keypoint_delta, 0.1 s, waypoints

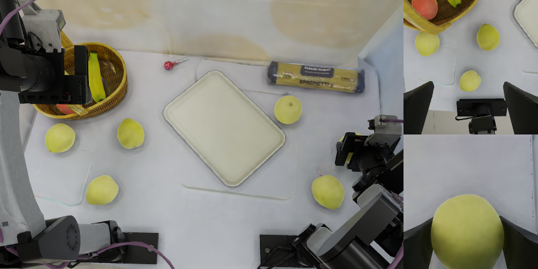R 359 848 260, 3 53 85, 100 4 -6, 73. L -290 573 286, 3 89 45, 100 -1 -4, 87. Camera 885, -4 94 33, 100 5 0

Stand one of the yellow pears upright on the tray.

R474449526521521479441514497 L500500500
